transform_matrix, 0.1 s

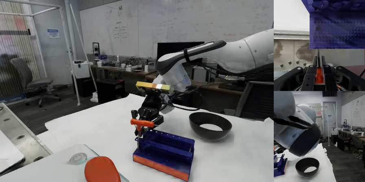R 639 233 109, -37 87 -33, -92 -39 0, 12. Camera 317 522 407, 71 -63 -32, -67 -74 -3
matrix: 0.126 -0.921 -0.368 0.639 -0.308 -0.388 0.868 0.233 -0.943 0.004 -0.333 0.109; gripper: 0.012

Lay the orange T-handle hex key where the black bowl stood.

matrix: 0.123 -0.924 -0.362 0.631 -0.299 -0.383 0.874 0.236 -0.946 0.001 -0.324 0.123; gripper: 0.000
